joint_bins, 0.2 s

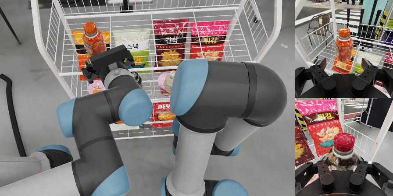R joints -188 -63 155 -241 -112 13, 429 -270 370, 73 -49 -47, -56 -83 0, 60. L joints -252 -119 124 -87 -28 -98, 418 105 624, 82 33 -47, 38 -93 0, 85. Camera -13 -1 1238, 42 -3 -91, -7 -100 0

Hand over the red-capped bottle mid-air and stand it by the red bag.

121 140 121 121 137 122 62 128 128 128 128 128 128 255
